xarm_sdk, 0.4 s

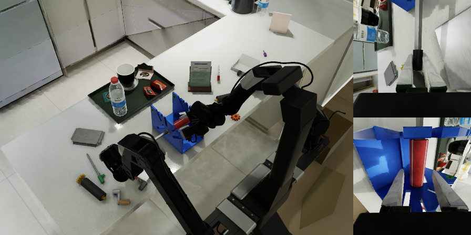R 390 16 93, 74 13 -66, 67 -3 74, 52. L 430 252 72, 52 -65 -55, -73 -1 -68, 18. Camera -235 649 1148, 48 -45 -75, -69 -73 0
right.set_servo_cartesian([389.7, 15.9, 92.6, 131.8, -6.2, 94.7])
right.set_gripper_position(447)
left.set_servo_cartesian([430.4, 252.3, 71.6, -129.0, -28.6, -119.9])
left.set_gripper_position(151)

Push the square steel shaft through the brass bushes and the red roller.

right.set_servo_cartesian([370.8, 15.6, 113.1, 131.5, -6.5, 95.4])
right.set_gripper_position(456)
left.set_servo_cartesian([430.5, 252.2, 71.7, -129.0, -28.6, -119.9])
left.set_gripper_position(22)
